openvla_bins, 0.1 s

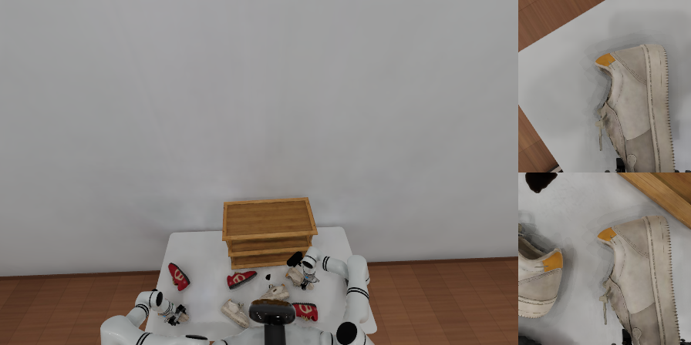R 263 615 1235, 10 71 70, 72 -53 44, 43. L -393 726 1130, 10 68 72, 48 -67 57, 42. Camera 1366, -1 -70 -72

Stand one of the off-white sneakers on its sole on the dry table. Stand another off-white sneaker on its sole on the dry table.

128 128 128 128 128 128 0 128 128 128 127 126 127 0
